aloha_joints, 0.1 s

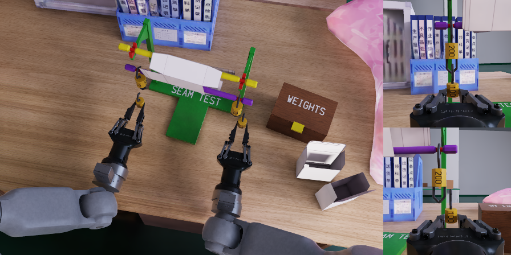R joints -23 65 -70 92 41 22 82, 562 -40 96, 100 -1 4, -1 -100 0, 23. L joints 20 -30 76 -101 -50 -42 -57, 564 246 93, 100 -9 1, -9 -100 0, 23. Camera 92 -6 1163, 38 8 -92, 21 -98 0
[0.343, -0.522, 1.318, -1.759, -0.876, -0.735, -0.994, 0.22, -0.398, 1.139, -1.225, 1.610, 0.710, 0.384, 1.425, 0.22]

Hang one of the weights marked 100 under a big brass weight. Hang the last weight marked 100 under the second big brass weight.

[0.414, -0.514, 1.223, -1.755, -0.873, -0.706, -0.958, 0.12, -0.438, 1.146, -1.161, 1.579, 0.699, 0.376, 1.392, 0.12]
